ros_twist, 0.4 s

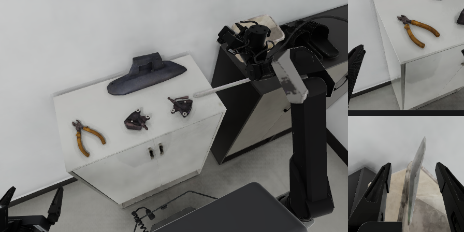R 608 -457 141, 96 -23 -14, -2 -59 81, 51. L 293 286 162, 90 -35 -25, -37 -93 0, 106. Camera 66 38 670, 47 -21 -86, -42 -91 0

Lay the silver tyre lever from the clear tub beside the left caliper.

right_twist: {linear: {x: 0.001, y: 0.000, z: 0.001}, angular: {x: 0.00, y: 0.00, z: 0.00}}
right_gripper: {position: 0.011}
left_twist: {linear: {x: 0.000, y: 0.000, z: 0.000}, angular: {x: 0.00, y: 0.00, z: 0.00}}
left_gripper: {position: 0.106}
